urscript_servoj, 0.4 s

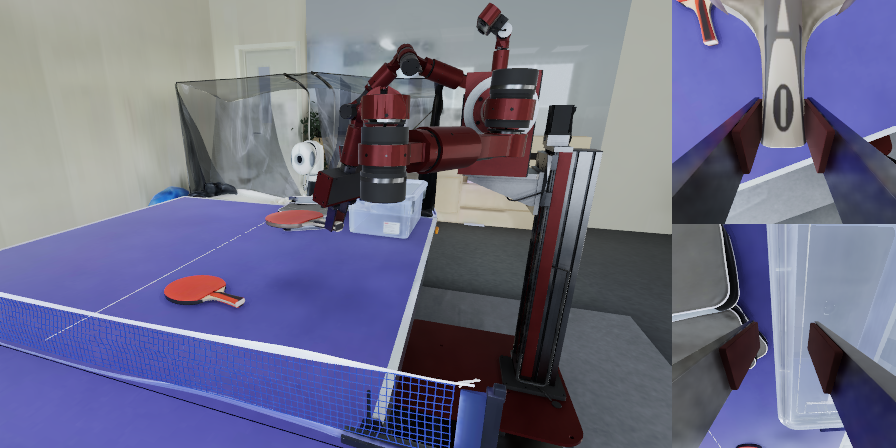R joints 20 117 -111 -70 39 -52 -97, 511 -347 212, -8 0 -100, -99 7 8, 41. L joints -2 29 3 -137 -76 78 -56, 374 404 218, 27 -11 -96, -38 -93 0, 30. Camera 89 1238 482, 31 -91 -29, -95 -32 0
servoj([0.3508, 2.0457, -1.9291, -1.2250, 0.6841, -0.9100, -1.6857]) # right
rq_move(142) # right
servoj([-0.0293, 0.5035, 0.0464, -2.3952, -1.3225, 1.3694, -0.9728]) # left
rq_move(172) # left

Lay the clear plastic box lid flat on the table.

servoj([0.3488, 2.0413, -1.9247, -1.2302, 0.6887, -0.8991, -1.6931]) # right
rq_move(144) # right
rq_move(255) # left
